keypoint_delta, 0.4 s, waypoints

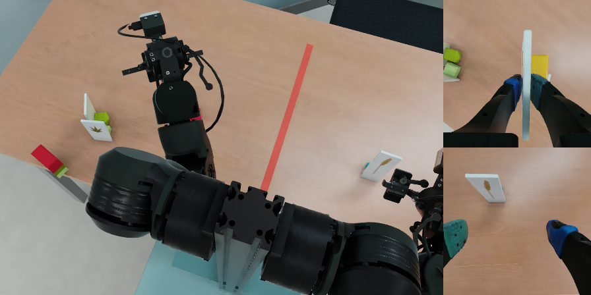R 390 749 248, 23 77 60, 93 0 -35, 74. L -133 738 522, -19 85 49, 95 2 32, 5. Camera 970, 0 92 40, 100 0 0

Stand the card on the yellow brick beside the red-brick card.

R500500500496500502504500498 L594526470547499500554499520
